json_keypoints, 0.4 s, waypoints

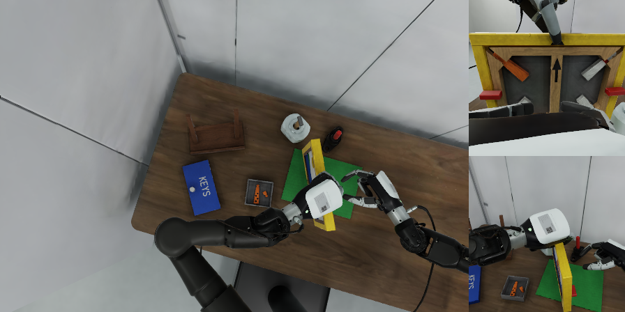R 450 46 172, -32 93 -20, 94 33 3, 35, tips -55 125 171, -51 179 168, -38 120 98, -57 127 97, -78 130 93. L 434 130 242, 35 -10 -93, 34 -91 22, 25, tips 61 129 171, 57 176 164, 42 123 105, 60 125 99, 80 126 100. Camera 303 350 1218, 14 4 -99, 27 -96 0
{"right": {"points": [488.1, -65.5, 195.2, 424.4, 36.9, 170.6, 476.0, 54.9, 172.4], "thumb": [-55.4, 124.5, 170.8], "index": [-51.4, 178.6, 167.6], "middle": [-38.5, 120.1, 98.3], "ring": [-56.6, 127.2, 96.9], "little": [-78.3, 130.2, 93.5]}, "left": {"points": [392.2, 141.7, 354.2, 441.3, 109.2, 247.3, 425.9, 150.5, 237.2], "thumb": [60.9, 129.3, 170.9], "index": [57.0, 175.5, 163.7], "middle": [42.3, 122.6, 105.4], "ring": [60.5, 124.8, 99.1], "little": [80.0, 126.3, 100.1]}}

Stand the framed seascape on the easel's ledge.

{"right": {"points": [476.7, -130.8, 186.1, 406.5, -30.4, 161.0, 472.9, -8.1, 162.2], "thumb": [-55.9, 121.2, 171.3], "index": [-51.9, 181.8, 168.0]}, "left": {"points": [381.7, 175.3, 342.2, 432.1, 159.7, 233.9, 421.5, 175.7, 228.5], "thumb": [61.0, 129.0, 171.0], "middle": [42.3, 122.6, 105.3]}}
